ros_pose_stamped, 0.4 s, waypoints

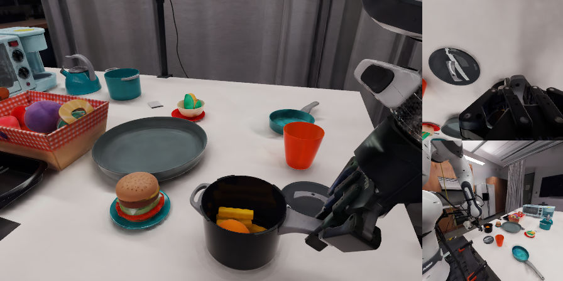R 369 225 62, 41 -1 -91, 0 100 0, 24. Camera 387 499 339, 37 -78 -50, -91 -41 -2
pose: {position: {x: 0.3694, y: 0.2253, z: 0.0625}, orientation: {x: 0.001, y: 0.978, z: -0.002, w: 0.209}}
gripper: {position: 0.0242}

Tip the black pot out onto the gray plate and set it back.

pose: {position: {x: 0.3670, y: 0.2245, z: 0.0705}, orientation: {x: -0.007, y: 0.978, z: -0.001, w: 0.207}}
gripper: {position: 0.0000}
